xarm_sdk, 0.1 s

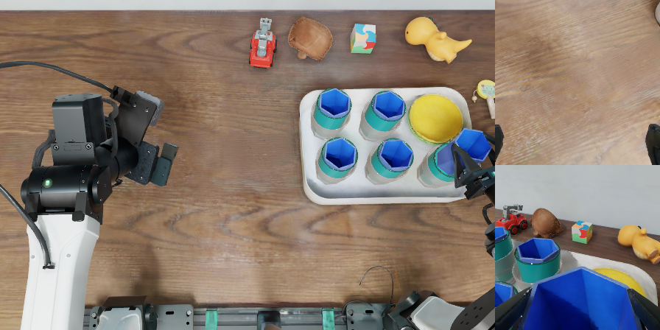R 317 -374 188, 93 33 -17, 34 -94 -2, 60. L 301 212 247, 57 -26 -78, -42 -91 0, 91. Camera 35 51 906, 32 -1 -95, -1 -100 1
right.set_servo_cartesian([316.7, -374.3, 187.6, -174.6, -80.0, 14.3])
right.set_gripper_position(556)
left.set_servo_cartesian([301.0, 211.8, 247.5, 179.8, -38.8, -24.5])
left.set_gripper_position(845)

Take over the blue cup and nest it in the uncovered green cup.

right.set_servo_cartesian([318.0, -375.1, 164.5, -178.0, -80.1, 17.6])
right.set_gripper_position(452)
left.set_servo_cartesian([301.2, 212.0, 247.3, 179.8, -38.8, -24.5])
left.set_gripper_position(848)
